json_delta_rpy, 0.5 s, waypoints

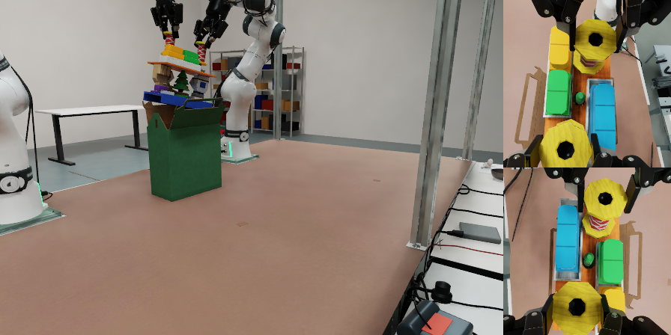R 175 -50 543, -1 15 -99, 100 -9 -2, 49. L 212 61 520, -12 -48 -87, -99 8 9, 52. Camera 1120 -907 397, -57 79 -24, 81 58 0

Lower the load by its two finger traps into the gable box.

{"right": {"position": {"x": 5.1, "y": 6.2, "z": 4.5}, "rotation": {"roll": 0.6, "pitch": 0.4, "yaw": -0.1}, "grip": 0.10}, "left": {"position": {"x": -2.1, "y": 1.6, "z": 3.0}, "rotation": {"roll": -1.1, "pitch": -3.1, "yaw": -0.3}, "grip": 0.14}}
